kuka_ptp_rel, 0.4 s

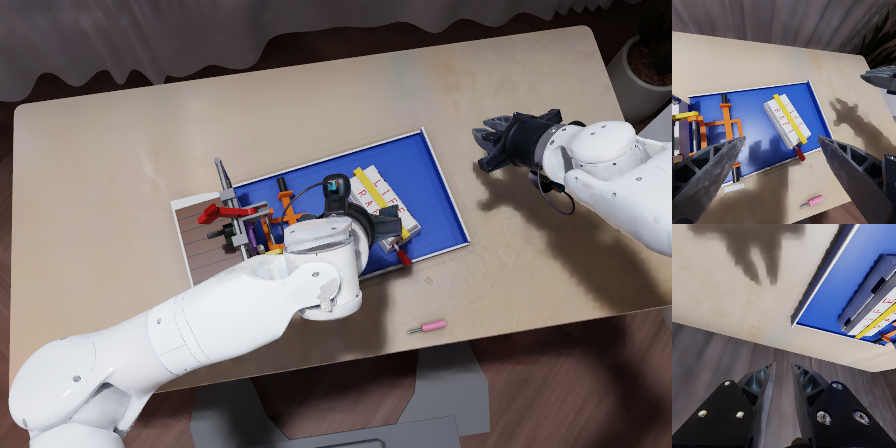R joints 28 -38 -65 -88 -75 -5 -5, 576 -284 177, 65 28 -70, -44 90 -5, 19. L joints 33 -66 -22 -109 -126 19 82, 442 -56 197, 49 -25 -83, -11 -97 23, 85. Camera 172 15 999, 31 -4 -95, -14 -99 0

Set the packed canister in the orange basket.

R: GRIP(19.1)
L: PTP_REL {A1 -5.39, A2 -15.68, A3 6.94, A4 21.55, A5 -2.87, A6 -11.09, A7 4.85}
L: GRIP(86.2)
